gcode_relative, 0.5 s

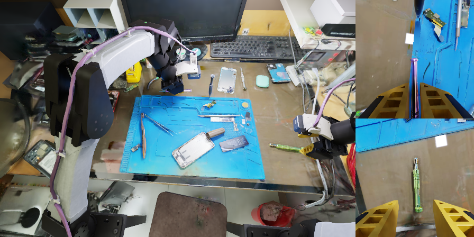R 262 -347 61, 6 37 -93, 98 -18 0, 42. L 450 33 60, 1 -42 -91, -99 -14 5, 9. Camera 59 3 546, 48 6 -87, 7 -100 -3

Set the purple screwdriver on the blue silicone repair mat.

T1 G91 G1 X0.0 Y0.0 Z0.0 A0.0 B0.0 C0.0 S42.1
T2 G91 G1 X-61.4 Y4.3 Z-23.5 A-0.4 B0.4 C-10.6 S4.8
